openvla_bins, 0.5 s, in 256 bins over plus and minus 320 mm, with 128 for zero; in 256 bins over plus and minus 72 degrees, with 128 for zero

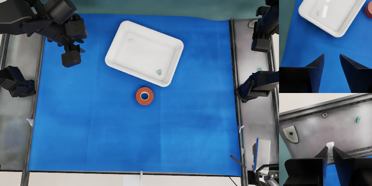R 494 -232 791, 17 25 95, -25 95 -20, 9. L -215 -174 689, 34 11 93, 19 97 -18, 34. Camera 791, 3 -19 -98

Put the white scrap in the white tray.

126 128 127 128 128 127 27 128 128 128 128 128 128 99
